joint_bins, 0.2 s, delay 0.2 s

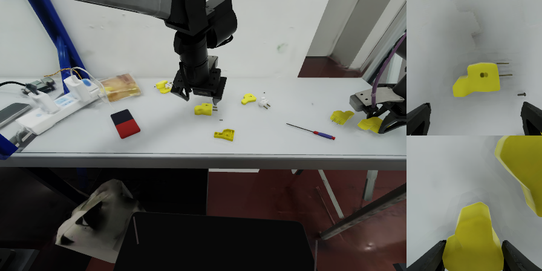R joints -8 112 71 -47 1 -97, 346 -453 26, 3 -2 -100, 100 -2 3, 46. L joints -47 141 124 -57 -11 -32, 396 27 65, 33 -7 -94, -23 -97 -1, 79. Camera -6 4 338, 69 3 -72, 3 -100 -2

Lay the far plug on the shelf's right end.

128 127 127 130 129 127 100 128 128 128 128 128 128 223
